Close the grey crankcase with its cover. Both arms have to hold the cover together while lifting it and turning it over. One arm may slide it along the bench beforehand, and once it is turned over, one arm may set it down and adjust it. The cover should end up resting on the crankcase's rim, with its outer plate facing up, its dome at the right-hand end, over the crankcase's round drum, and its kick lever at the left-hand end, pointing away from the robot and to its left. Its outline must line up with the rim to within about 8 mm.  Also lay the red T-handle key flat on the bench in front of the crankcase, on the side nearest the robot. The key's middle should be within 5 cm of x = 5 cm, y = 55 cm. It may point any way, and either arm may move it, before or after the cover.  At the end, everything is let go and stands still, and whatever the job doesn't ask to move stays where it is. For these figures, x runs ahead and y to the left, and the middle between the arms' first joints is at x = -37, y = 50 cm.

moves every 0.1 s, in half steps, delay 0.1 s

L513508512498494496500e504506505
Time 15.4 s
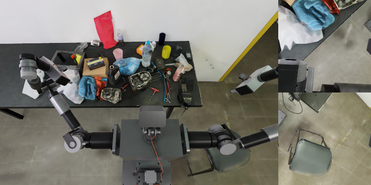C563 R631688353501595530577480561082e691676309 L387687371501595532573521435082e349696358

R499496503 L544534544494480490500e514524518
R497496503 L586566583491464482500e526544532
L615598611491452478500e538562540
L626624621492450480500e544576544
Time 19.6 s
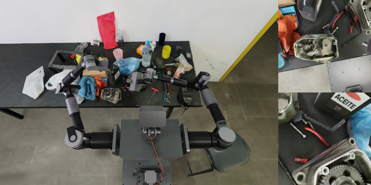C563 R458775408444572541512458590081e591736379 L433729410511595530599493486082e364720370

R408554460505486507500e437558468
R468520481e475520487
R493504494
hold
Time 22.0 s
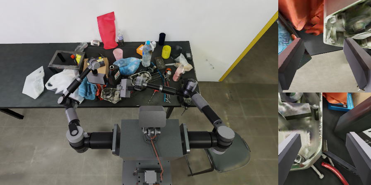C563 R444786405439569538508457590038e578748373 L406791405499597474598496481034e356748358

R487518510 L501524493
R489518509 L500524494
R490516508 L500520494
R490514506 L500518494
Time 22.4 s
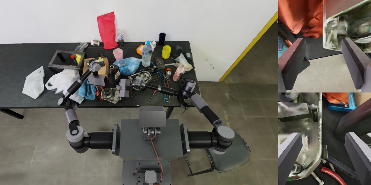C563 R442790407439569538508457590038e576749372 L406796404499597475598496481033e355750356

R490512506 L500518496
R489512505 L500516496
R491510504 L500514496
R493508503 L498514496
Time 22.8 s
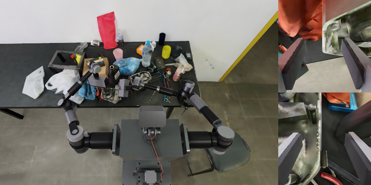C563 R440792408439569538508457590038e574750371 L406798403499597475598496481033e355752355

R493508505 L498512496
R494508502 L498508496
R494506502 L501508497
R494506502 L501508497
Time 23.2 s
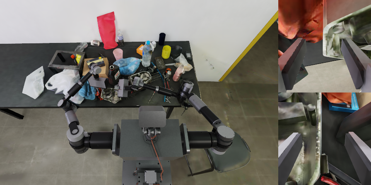C563 R439793409439569538508457590038e573750370 L406801402499597475598496481033e354753355

R494506502 L499508498
R494504502 L499508498
R496504502 L499506498
R496504502 L499506498
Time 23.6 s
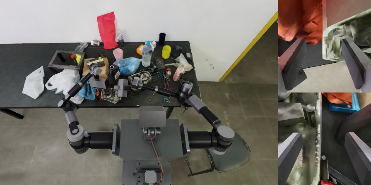C563 R438794410439569538508457590038e572750370 L406802402499597474598496481033e354754354

R496504502 L499506498
R496504502 L501506497
R496504502 L501504497
R496502502 L499504498
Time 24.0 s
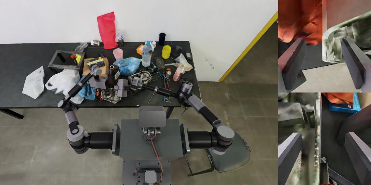C563 R437795410439569538508457590038e571750369 L406803402499597474598496481033e354754354

R498502501 L499504498
R498504501 L499506498
R496504502 L500506500
R496502502 L499504498
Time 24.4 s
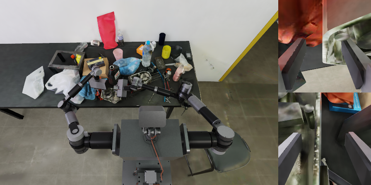C563 R436796411439569538508457590038e570751369 L406804401499597475598496481033e354755353

R496502502 L499504498
R496504502 L499506498
R498504501 L499504498
hold
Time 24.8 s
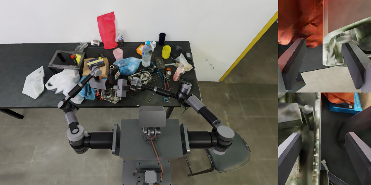C563 R436797411439569538508457590038e570751369 L406805401499597474598496481033e354755353

hold
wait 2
R500500500500502500462 L500500500500500500467
R500500500500502500462 L500500500500500500467
R499500498500500500490 L502500499499500498495
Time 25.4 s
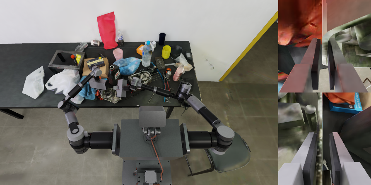C563 R436797410439570538507457590004e570751369 L406805401499597475598496480004e354755353

hold
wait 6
R503488501 L502488499
R503476501 L503476501
R503472501 L503472503
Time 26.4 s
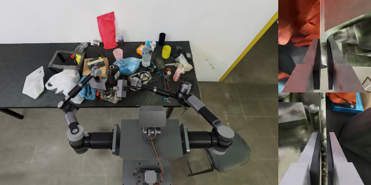C563 R436795410439570538508457590004e570749369 L406803401500597474598495480004e354754353

R503472503 L503472503
R503472501 L504472500
R504472500 L504472500
R504472500 L503472503
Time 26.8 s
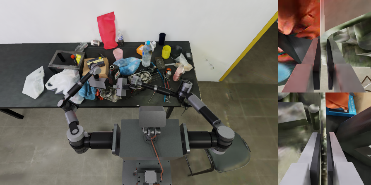C563 R437789410439570538507457590004e570747370 L407798401500597474598495480004e354752355

R503480501 L502480504
R503480503 L506480504
R508474503 L508476503501500502497
R509472505 L509474505
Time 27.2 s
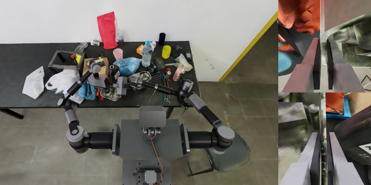C563 R438785410439570538507458590004e571745372 L408793401499597474598495479004e355750357

R509474505502500499497 L509472505
R508472503 L509472505503498501497
R508472503504498500497 L509474505
R508472503 L509474505
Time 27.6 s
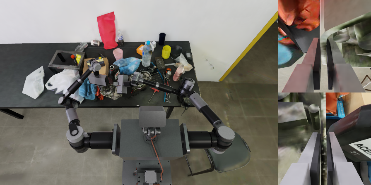C563 R440779411439569539508457590004e572742373 L410787402499597475598496479004e357748359

R506480504e506478510 L506480504
R507482506e508476510 L509482505504498498497
R511476506506500498497 L511478506506498498497
R511474506506500498497 L509476507504498500497
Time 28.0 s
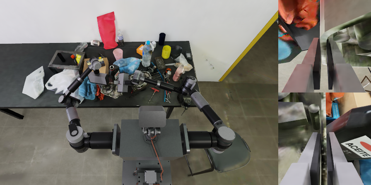C563 R441774412440569540507455589004e574738375 L412783403500597477598496479004e358746361

R510474504504498500497 L509476507504498500497
R511474506506500500497 L512476508506498500497
R511474506 L512478508
R510474504504498498497 L511476506504498500497
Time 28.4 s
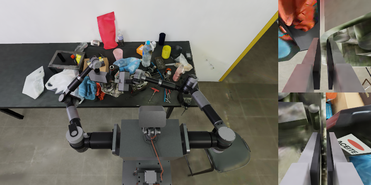C563 R443769413440568542507452587004e576735376 L414778404500598480598496479004e359744362

R509480505 L509482505
R509482507506500500497 L508484508504498498497
R511478506508500499497 L512480508506498498497
R512476508507498497497e512474508 L513478510508498499497
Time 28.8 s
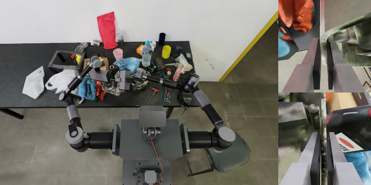C563 R446764414440567544506449586004e578732377 L416774406500599484598496480004e360742364

R512474508506498498497e512472508 L513480510508498499497
R515474509508500499497 L513480510506498500497
R514476507508500499497 L513478510506498500497
R511476506506498500497 L513478510506498500497
